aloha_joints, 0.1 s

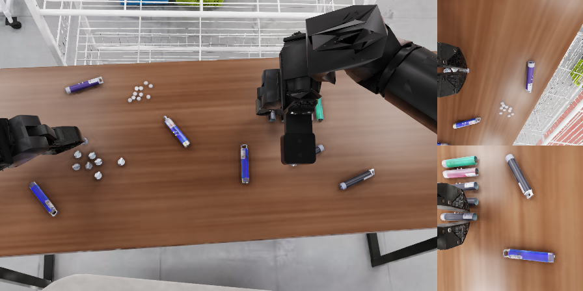R joints -68 -35 88 -73 45 -42 58, 508 -173 66, 17 0 -99, 2 100 0, 14. L joints -46 62 -70 -96 136 32 32, 457 182 82, 30 -45 -84, 21 -83 52, 2. Camera 145 -10 901, 34 -6 -94, -6 -100 5
[-0.798, 1.082, -1.216, -1.681, 2.371, 0.557, 0.557, 0.03, -1.190, -0.616, 1.539, -1.280, 0.778, -0.727, 1.010, 0.14]

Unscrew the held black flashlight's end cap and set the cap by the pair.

[-0.838, 1.049, -1.234, -1.645, 2.309, 0.630, 0.577, 0.00, -1.187, -0.615, 1.540, -1.276, 0.782, -0.723, 1.009, 0.00]
